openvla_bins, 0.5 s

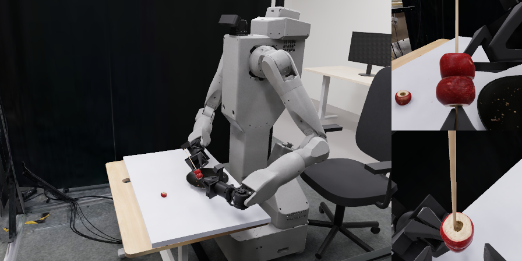R 8 171 1439, 1 39 -92, -81 55 23, 40. L 31 218 1392, -71 -24 67, 71 -23 67, 1. Camera 780, 0 -94 -34

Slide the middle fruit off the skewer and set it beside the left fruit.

127 134 108 127 128 128 115 128 128 128 128 128 128 0
